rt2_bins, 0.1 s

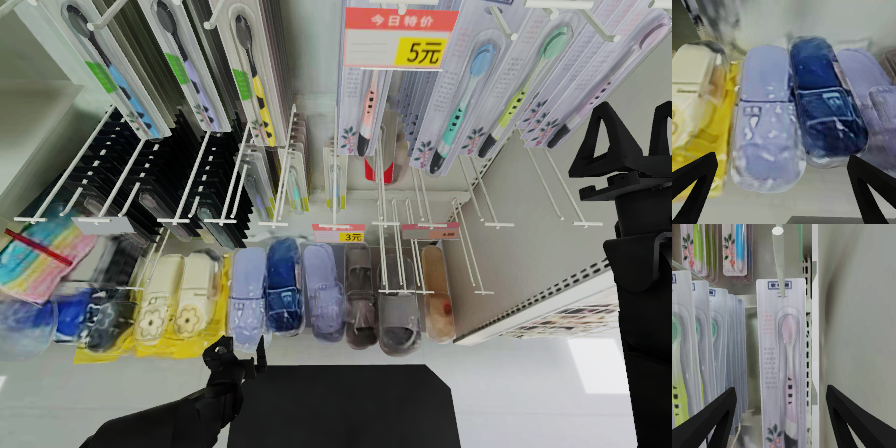R 487 -305 835, 94 2 35, 3 -100 -1, 69. L 353 266 222, 85 0 -53, 0 -100 0, 99. Base. Camera 220 24 1056, 50 -1 -86, -1 -100 0

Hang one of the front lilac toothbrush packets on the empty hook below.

0 130 127 129 128 127 128 79 128 128 128 128 128 128 2 128 128 128
